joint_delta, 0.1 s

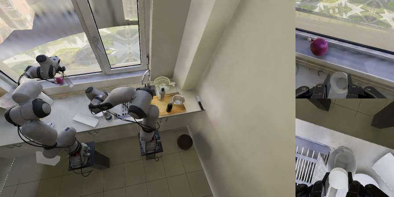R joints 67 -6 -11 -131 -4 125 -140, 288 53 245, 2 -4 -100, -30 95 -4, 35. L joints 50 5 -46 -103 16 137 -21, 707 441 449, 51 17 -84, 28 -96 -2, 32. Camera -376 -274 1322, 56 -10 -82, -18 -98 0

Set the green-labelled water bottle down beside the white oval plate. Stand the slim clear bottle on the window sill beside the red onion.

R506521501534528497438465 L412690529707618425473468
